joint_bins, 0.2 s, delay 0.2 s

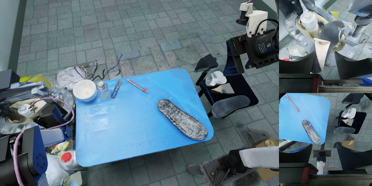R joints -12 86 110 -87 -6 -10, 277 -358 478, 46 2 -89, -2 -100 -3, 87. L joints 1 140 67 45 -30 -15, 534 394 110, 76 51 -40, 55 -83 0, 71. Camera 115 47 860, 44 -17 -88, -36 -93 0

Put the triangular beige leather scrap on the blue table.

128 128 128 128 128 128 255 129 129 131 127 128 128 205
